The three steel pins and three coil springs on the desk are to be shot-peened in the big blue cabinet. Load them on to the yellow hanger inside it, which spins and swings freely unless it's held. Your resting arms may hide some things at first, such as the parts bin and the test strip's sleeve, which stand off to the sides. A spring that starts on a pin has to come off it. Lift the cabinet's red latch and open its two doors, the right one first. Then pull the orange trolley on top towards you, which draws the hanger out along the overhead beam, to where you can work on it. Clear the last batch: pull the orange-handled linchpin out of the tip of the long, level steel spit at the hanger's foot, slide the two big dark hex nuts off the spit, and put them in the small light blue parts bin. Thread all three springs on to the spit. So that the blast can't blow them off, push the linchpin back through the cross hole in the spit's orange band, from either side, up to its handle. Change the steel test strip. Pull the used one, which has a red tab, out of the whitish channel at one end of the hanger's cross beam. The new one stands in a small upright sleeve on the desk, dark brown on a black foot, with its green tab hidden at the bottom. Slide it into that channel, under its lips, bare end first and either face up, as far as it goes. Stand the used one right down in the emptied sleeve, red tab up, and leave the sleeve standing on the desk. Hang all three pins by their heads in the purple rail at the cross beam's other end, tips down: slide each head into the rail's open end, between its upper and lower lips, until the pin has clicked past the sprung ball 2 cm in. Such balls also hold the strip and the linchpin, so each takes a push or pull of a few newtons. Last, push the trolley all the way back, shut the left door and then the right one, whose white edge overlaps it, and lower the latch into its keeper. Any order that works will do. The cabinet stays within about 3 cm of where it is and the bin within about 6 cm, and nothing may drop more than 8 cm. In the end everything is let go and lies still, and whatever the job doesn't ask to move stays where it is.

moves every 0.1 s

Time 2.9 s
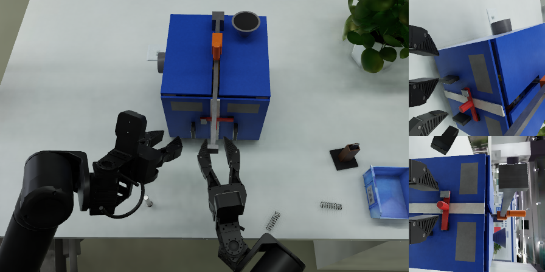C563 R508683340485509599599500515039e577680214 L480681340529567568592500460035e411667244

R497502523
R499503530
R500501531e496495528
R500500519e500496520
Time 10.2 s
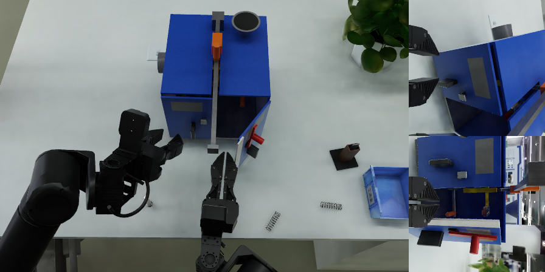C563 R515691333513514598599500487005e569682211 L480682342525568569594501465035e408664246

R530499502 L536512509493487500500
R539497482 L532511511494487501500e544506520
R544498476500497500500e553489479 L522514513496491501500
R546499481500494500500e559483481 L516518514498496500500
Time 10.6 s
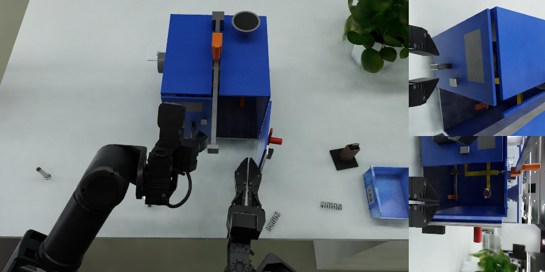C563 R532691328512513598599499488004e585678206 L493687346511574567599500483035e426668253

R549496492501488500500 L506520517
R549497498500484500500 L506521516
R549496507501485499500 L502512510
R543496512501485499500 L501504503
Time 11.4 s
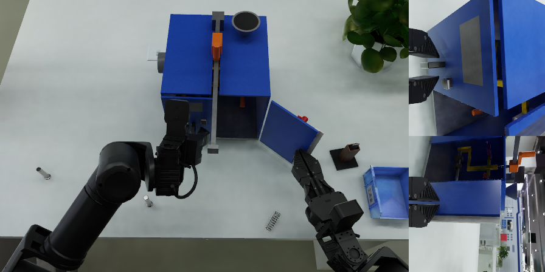C563 R561691335473513595596500527004e619656203 L494694352511574566599500484022e427666255

R515499513500495500500 L500500500500500500479
R507497506 L501500500500501500493
R497497500 L502500499
R497497499 L502500499
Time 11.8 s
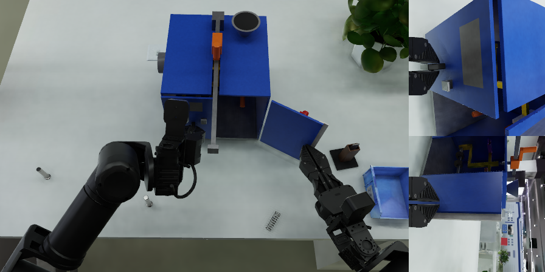C563 R564691337471514595596499529004e620655204 L494694352510574567599500484012e425666255

R497497499 L499500491500511500500
R497497499 L495500484500521500505
R497497499 L491500481500524500500
R497498499 L489500482500524501500
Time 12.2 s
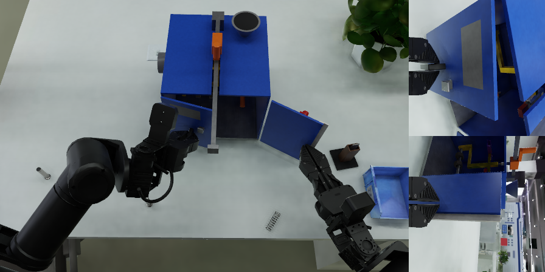C563 R564691337471514595596499529004e621655204 L491694347529574561591499458011e413660254

R498499500 L486500483500524501500
R498499500 L485500485500524501500
L483500487500524501500
L482500489500524501500
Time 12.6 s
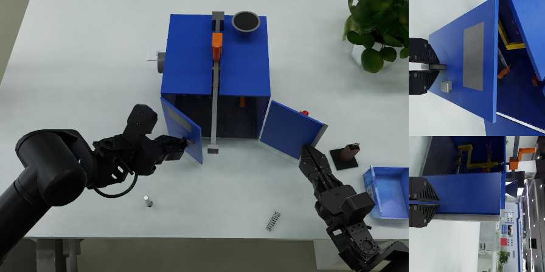C563 R564691337471514595596499529004e621655204 L485694341548574547570499429010e398649253

L480500492500523501500
L479500494500523501500
L478501497500523501500
L477501499500523501500
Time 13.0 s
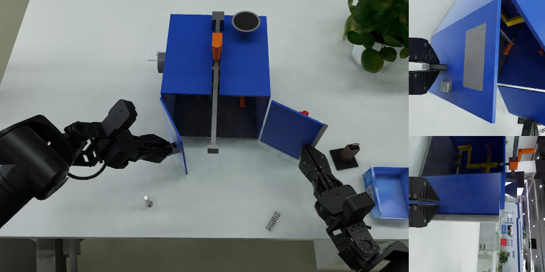C563 R564691337471513595596499530004e621655204 L477694339561574528541500409011e391639252

L485501501500513500500
L493501502
L497500502
L497500502
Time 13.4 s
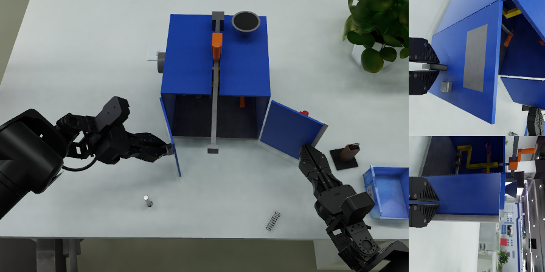C563 R564690337471513595596499530004e621654204 L475694339564574523534500406011e391638253

L497500501
L497500501
L497501502
L497501501
R507493487 L497500501500499501529
R513486475499500499500 L497500502500499501529
R532491482494503497539 L499500501500500500523
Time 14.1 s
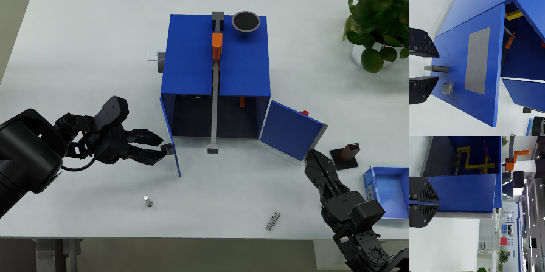C563 R568688332472515595596500529009e626646203 L474694339563574524535500406034e391637252

R545498493489506495539 L501500500500500500509
R553500500486507494529 L491486495500498500500
R553500502485505495512 L482472491500495500500
R545500504488503496500e511461500 L486464493501483501500
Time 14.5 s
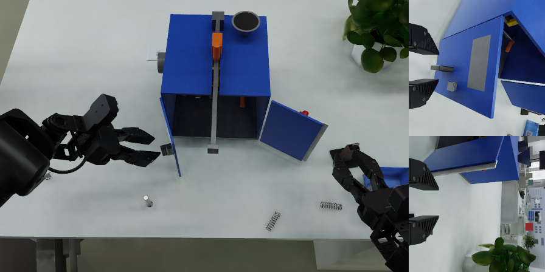C563 R588687331481535592598500520042e636623207 L469687338560574529544499410039e387635250

R530502501492500496500e501497479 L498478496501486501500
R545503499490504498500e499506468 L505478491500485501500
R533499502493503499500 L502475493498473500500
R515494503 L505464492500469501500
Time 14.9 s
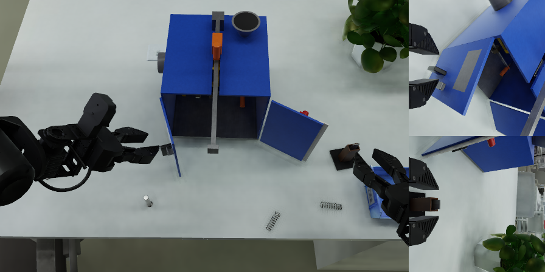C563 R599688331484545588598500518043e636623200 L470678336548575545569499427039e386635247

R503499500 L505464492500467501500e513518508
L505463491500466501500e513514509
L501470490499472501500e510509508
L507468489498471502500e514507514
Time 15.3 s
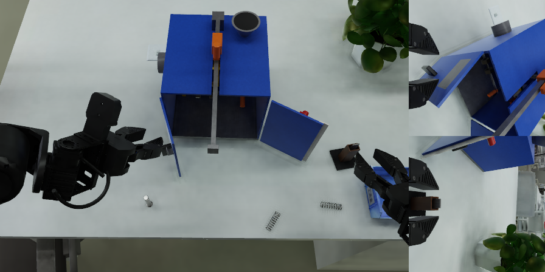C563 R600688331484545588598500518043e636623200 L471669335531575558588499453039e390638250

L513466489498471502500
L531470491498480501500e525498531
L544475494498491501500e530493536
L533498498
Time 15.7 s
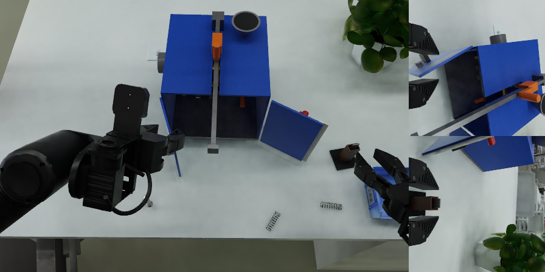C563 R600688331484545588598500518043e636623200 L483659332517576562597500474039e398638259

L512518501
L501530499e492502491
L499530497e489500489
L486518496500505501500
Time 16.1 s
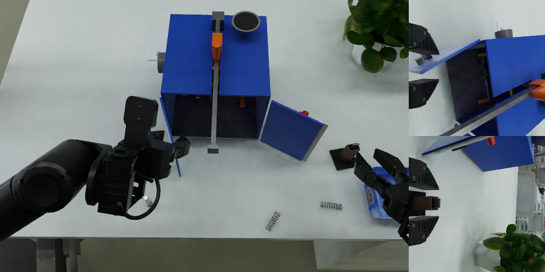C563 R600688331484545588598500518043e636623200 L483668332518577562596500472039e396638257

L476507494500509500500
L461499501501512500500
L455498506501515500500
L449498516501516501500
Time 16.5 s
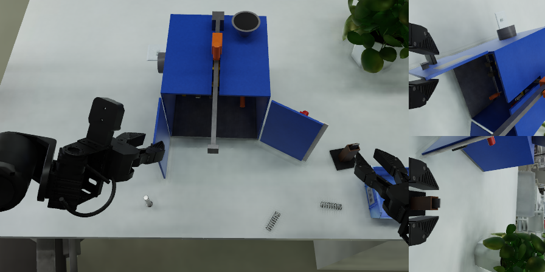C563 R600688331484545588598500518043e636623200 L470670332531576556588499452039e385631248

L450498522500516501500
L457497530500516501500
L463496535501516500500
L473497533500515500500
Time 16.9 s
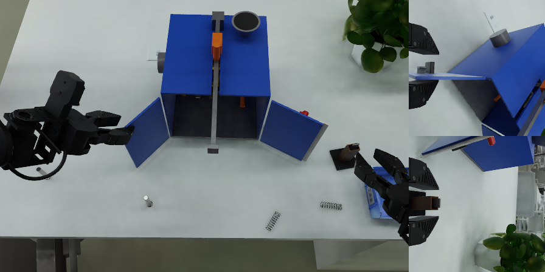C563 R600688331484545588598500518043e636623200 L456669342542576550576500436039e383627246

L479500531500514501500
L489500519500507500500
L497500506
hold
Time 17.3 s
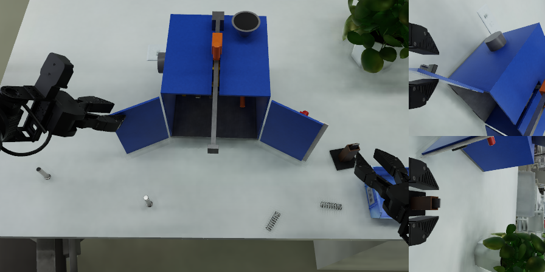C563 R600688331484545588598500518043e636623199 L451669350547576544568500427039e384625250

hold
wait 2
Re497512493
Re492525486
R498498501e489531484
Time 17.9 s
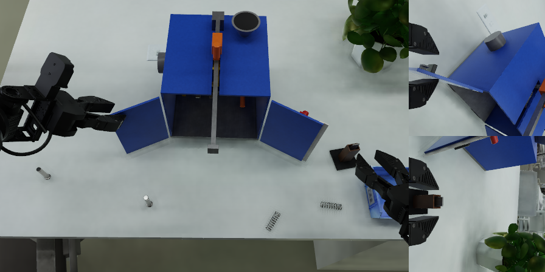C563 R601689331484546587598499518043e634629196 L451669350547576544568500427039e384625250

R497496502e487532485
R497496502e485532487
R497497502e484532489
R497496502e482531490
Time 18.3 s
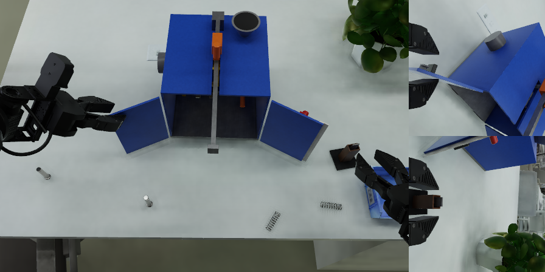C563 R601689331484546587598499518043e628641191 L451669350547576544568500427039e384625250

R497496502e480531492
R498495502e479530493
R499495502e478529495
R499495502e480525497
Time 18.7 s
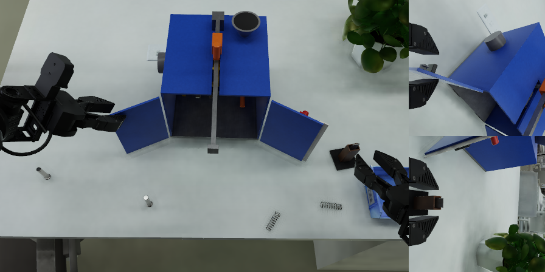C563 R600690331484546587598500518043e620652188 L451669350547576544568500427039e384625250

R499495502
R499495502
R499497501
R498498501
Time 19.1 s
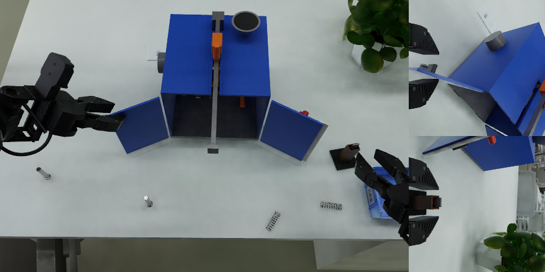C563 R600689331484545588598500518043e617655188 L451669350547576544568500427039e384625250

R498499501
hold
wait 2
R498503505 L497486495500500500508
R497506511 L494472491500500500508
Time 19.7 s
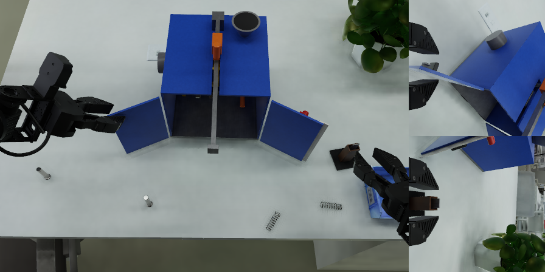C563 R600689333484545588598500518043e617656190 L450666349547577543568499427043e384624250

R498506513500501499500 L492465493502499500507
R497506513 L509474502505498497500
R497506513 L525483509508497495500
R497507513 L534489510508497494500
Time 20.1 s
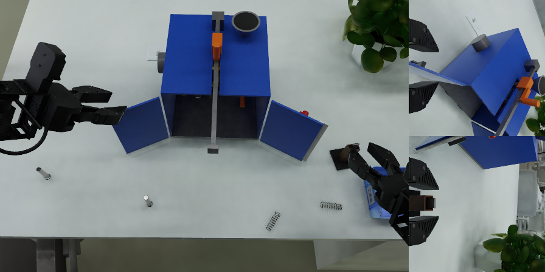C563 R599692338485545588598499517043e617658195 L455657350549571551571501430047e384624250

R498506514 L534489511507497494500
R498506513500501500500 L534489512507497493500
R498506513 L534489512508497493500e512522507
R498504509 L522494507505498496500e509517505
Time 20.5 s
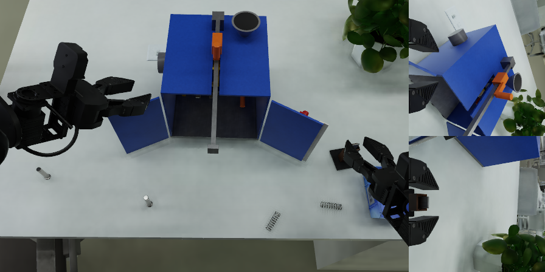C563 R598694342486545588599499517043e616659199 L468653354552561560574502433047e388630253

R499502504 L523493507505498495500
L527489512507497494500
L536490510508497494500
L523494506505498496500
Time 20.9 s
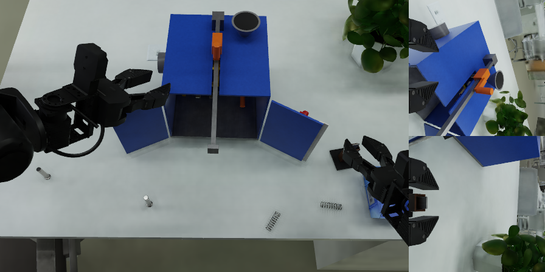C563 R598694343485545588599499517043e616659200 L479649358553552567577502437047e392636255

L524493505505499495500
L527490511507497494500
L535491511507497494500
L523495507504498496500
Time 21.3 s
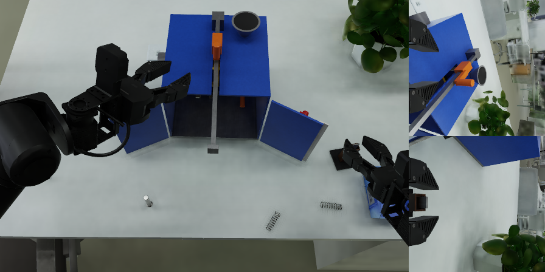C563 R598694343486545588599499517043e616659200 L490645362554541573580502440047e398642258

R500500500500500500471 L524495506504498496500
R500500500500500500471 L527492511507496495500
R500500500500500500478 L535492510507497494500e528522508
R500500500500500500492 L522497506504498496500e519516505
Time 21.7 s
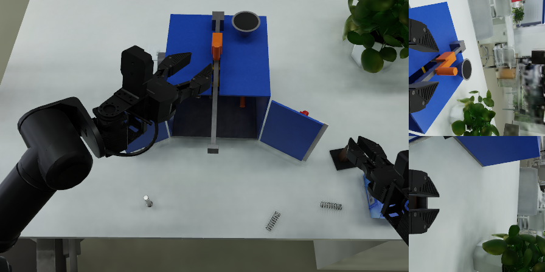C563 R598694343486545588599499517019e616659200 L501642366554531578582501443047e406647261

R500500500500500500495 L519499512503499496500
R500500500500500500495 L521499522504498497500
R500500500500500500495 L520503513
R500500500500500500505 L514505515
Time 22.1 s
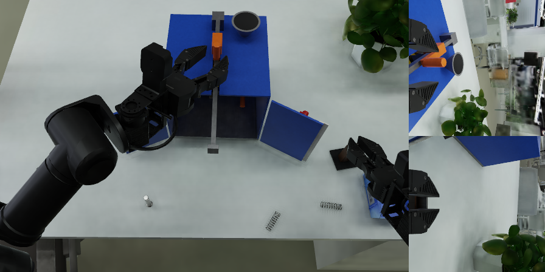C563 R598694343486545588599499517019e616659200 L508642372554527580583500444047e414650264

L512507524
R500492500 L510506516
R500485500 L503503505
R500473500
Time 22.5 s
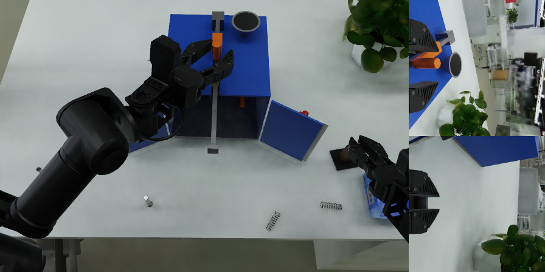C563 R598691343486546588599500516019e617659201 L511644377553527580583500444047e418649267

R500466501
R501464502 L500499500500499500460
R501468502 L500499500500499500460
R501474501 L501499500500500500461
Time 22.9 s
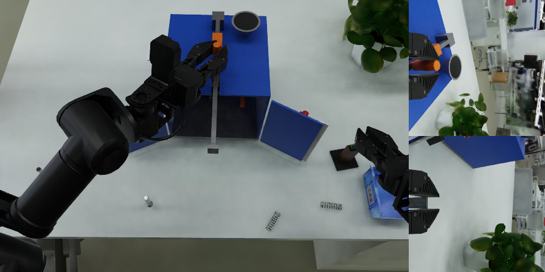C563 R598680343486546588599500516019e619656202 L510644377552527581584501446019e418649267

R500483501 L502500499500501499479
R500486501 L504500498500502499483
R500487500 L504500498500501500483
R500485500 L503500498500501500483
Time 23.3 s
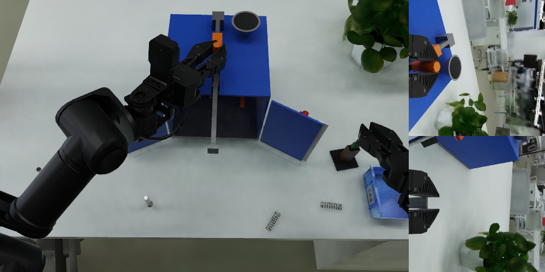C563 R598675343486546588599500516019e620655203 L510644377552527581584500446017e418649267

R500487500 L504500498
R500489501 L504500498
R500489501 L504500498
R500489500 L504500498
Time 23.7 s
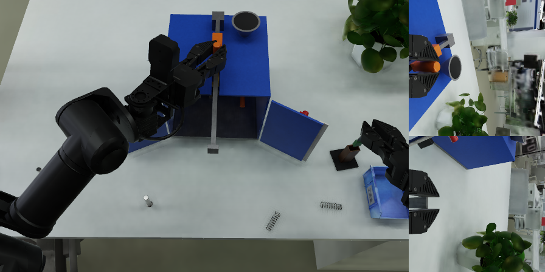C563 R598672343486546588599500516019e621655204 L510644377552527581584500446017e418649267

R500489500 L504500498
R500493501 L504500498
R500496501 L504500498
R500498500 L504500498
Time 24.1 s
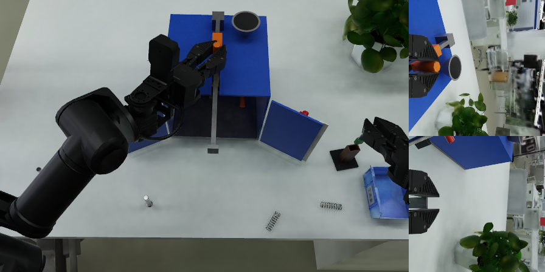C563 R598670343486545588599499516019e621654205 L510644377552527581584500446017e418649267

L504500498
L504500498
L504500498
L504500498
L504500498
L504500498
L504500498
L504500498
R480506488495496497500 L502500490
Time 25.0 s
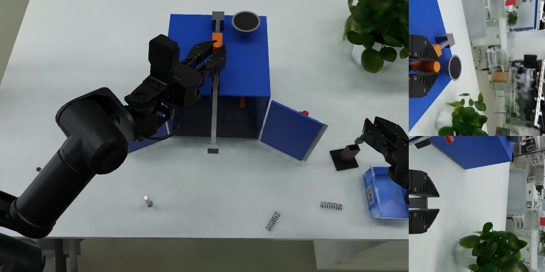C563 R597671342485547587599499517019e621654205 L510644377552527581584500446017e417650266

R460512476490493495500 L501500482500503500490
R450513472489490493500 L501500470500505500490
R450514473488489493500 L501500463500505500490
R451515474487488492500 L501500459500505500490
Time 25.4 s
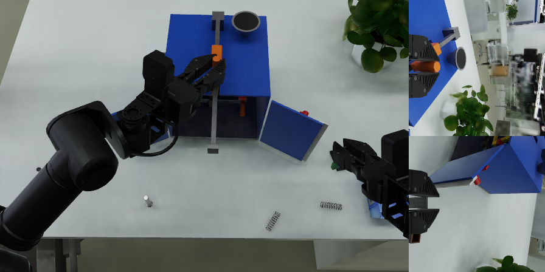C563 R578678331480563575595495530019e622651212 L510644366556527578581500442017e411651261

R451515475487487492500 L500500459500506500490
R452517477484485490500 L500499459500506500490
R453520480482484489500e494478563 L500499459500505500490
R457521488480482488500e486471571 L500499459500505500490e485507479
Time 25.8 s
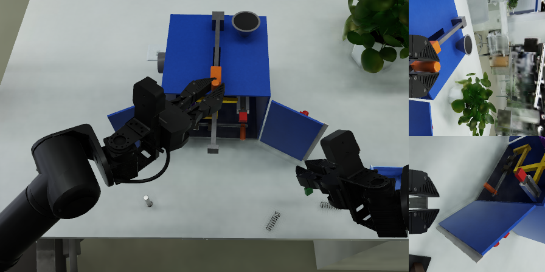C563 R558687320475583550585494552019e620646233 L509644350562527574577500436017e403652254

R466527490477481486500 L500499459500505500490e485506479
R475526501479482487500 L500499459500505500490
R483525507481483489500 L500499459501505500490
R497525509490491492500 L500499459501506500490
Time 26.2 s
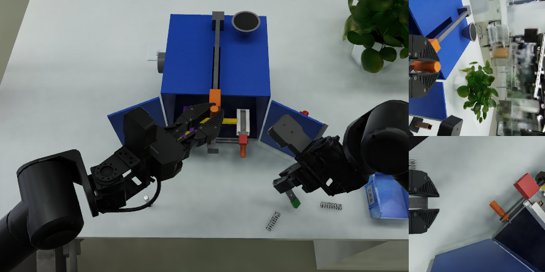C563 R549699319480596519569501572019e611634257 L508644334566527570572500431017e396653246

R501524507498497495500 L500499459500506500490
R496525503e499496503 L500499464500504500490
R492522504e498493505 L500499470500504500490
R496520506 L500499475500503500490
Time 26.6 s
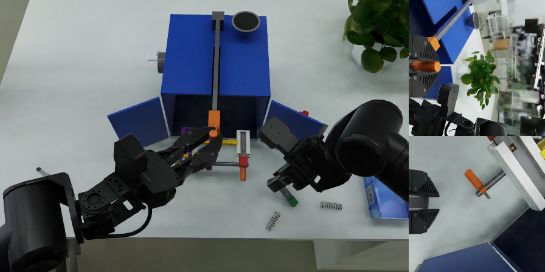C563 R546707322482597517568500573019e609631260 L508644321570527566568500427016e390651240

R497522505 L500499477500503500490e493499486
R497523502 L501499486e497502491
R498524501e499498502 L501499494
R500516499e501495501 L501499498
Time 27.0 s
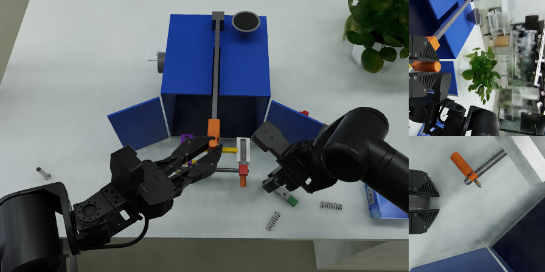C563 R545715323482597517568500573019e608632261 L507644317571527565567500426016e389651237

R503507498 L501499498
R503501500 L501499498
L501499498
L501499498
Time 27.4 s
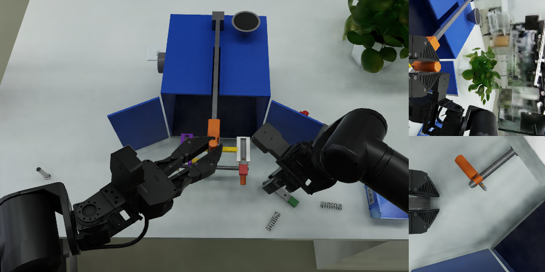C563 R545715323482597517568500573019e608631261 L507644317571527565567500426016e389651237

L501499498
L501499498
L501499499
hold
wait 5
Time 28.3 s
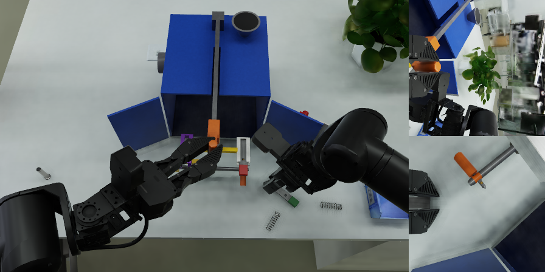C563 R545716323482597517568500573019e608631261 L507644317571527565567500426016e389651237

R500501500500500500522 L501499499500500499529
R500501500500500500522 L501499499500500499529
R500500500500500500518 L500499500500500500525
R499500500500500500507 L498501503500499500510
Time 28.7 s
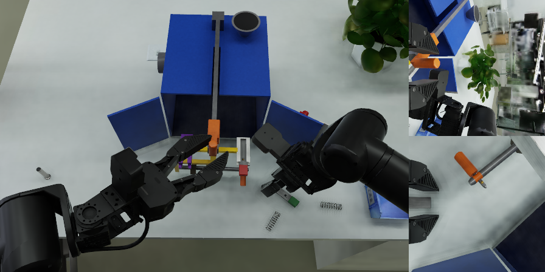C563 R546716323483597517568500573039e608631261 L508643316572526564566500425042e389651237

L498501503
L498502503
L497501503
L497501503
L498501504
L498502503
R500479501502501502500 L482498492500501500493
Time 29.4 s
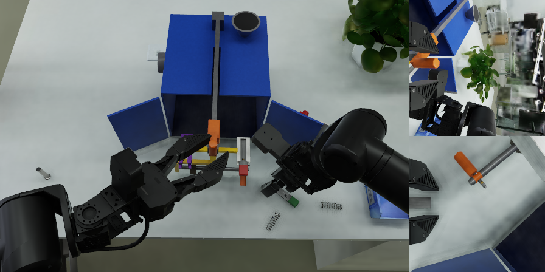C563 R545715323482597517569500573040e609631260 L507643315573526563565500424042e387649235

R501459502504501504500 L466496481500503500493
R498460510515503511500 L462507497501512499494
R498480509514502509500 L476514507500512500500
R500493499514502511500 L470524523500513500500
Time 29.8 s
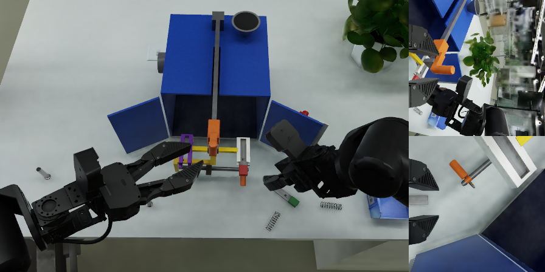C563 R544703326472590533571496570040e618629252 L497644312584524549550500414036e378639226

R496493502511502509500 L480514515501512499500
R500493497514503511500 L472524525499513498500
R496492501511502509500 L483516515500512498500
R499495494513502511500 L473525527500513498500
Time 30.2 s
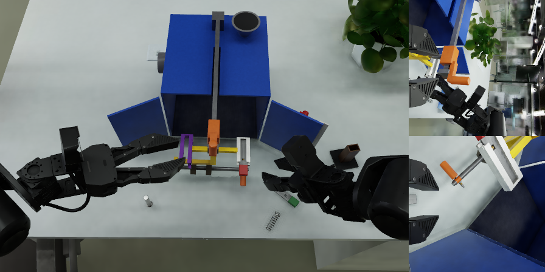C563 R543699328462577551575493566040e626629239 L490651317593521529529500404036e381644229

R496493500511501509500 L483515516501512498500
R499497489513502511500 L482530525499507497500
R494486494522504517500 L485539522501512496500
R495493482522504520500 L485555526499510495500
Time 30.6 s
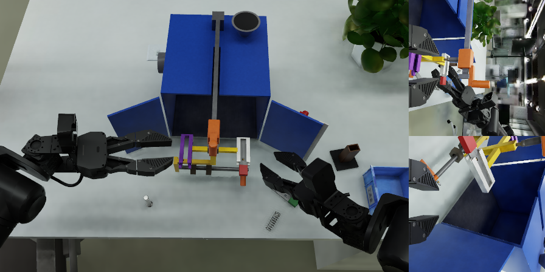C563 R541691328451549572579490560040e631630227 L484663323598515510510501401036e392654238

R495496479522504520500 L487554527500507494500
R497496478522505519500 L495555519499504493500
R495496476522504520500 L502555514499502492500
R494494473523504520500 L514537507499501494500e540518516
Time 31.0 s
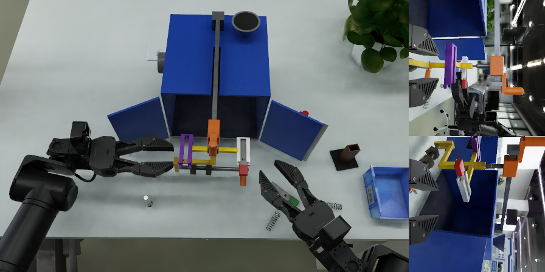C563 R539684321448504585585492552040e626642220 L485683328600505502502501400036e409663248

R495495472523505520500 L522517505498500497500
R494493470523505521500 L525500503
R495491470524505520500 L527500502500500499500
R498497483514503511500e462537489 L517501499
